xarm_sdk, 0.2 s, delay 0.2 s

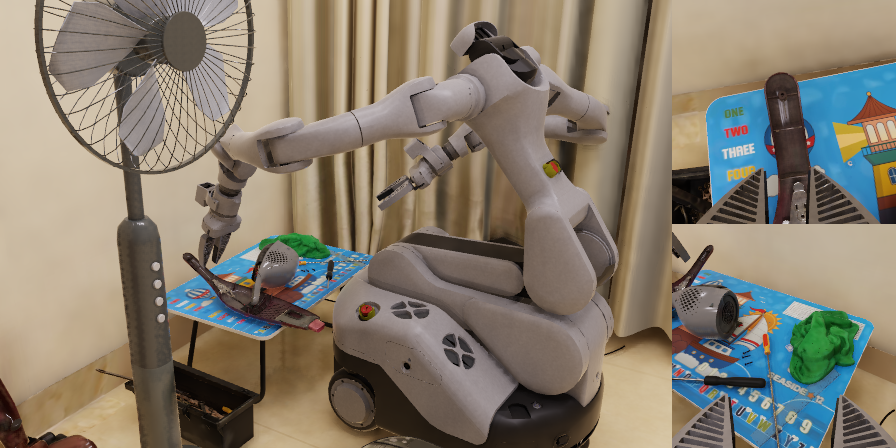R 418 -230 197, 63 47 -61, 60 -80 0, 80. L 641 284 121, 40 -3 -92, -8 -100 0, 32. Camera -689 1515 875, 56 -76 -34, -81 -59 0
right.set_servo_cartesian([417.6, -229.8, 196.8, -179.9, -52.1, 36.6])
right.set_gripper_position(566)
left.set_servo_cartesian([640.6, 283.8, 121.2, -180.0, -23.7, -4.7])
left.set_gripper_position(227)

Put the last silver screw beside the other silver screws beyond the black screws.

right.set_servo_cartesian([417.5, -229.7, 196.5, -179.9, -52.1, 36.5])
right.set_gripper_position(570)
left.set_servo_cartesian([655.5, 224.5, 111.8, -179.7, -21.9, -7.3])
left.set_gripper_position(85)
